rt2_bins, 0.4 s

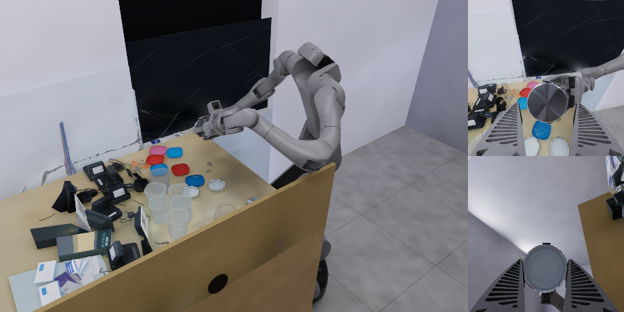R 472 -70 346, 53 72 44, -4 54 -84, 81. L 472 -31 369, 6 -84 -55, -100 -8 0, 104. Camera 897 1481 1294, -28 -77 -56, -94 34 0

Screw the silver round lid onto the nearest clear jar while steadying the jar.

0 128 128 128 128 128 128 91 128 118 122 128 128 128 34
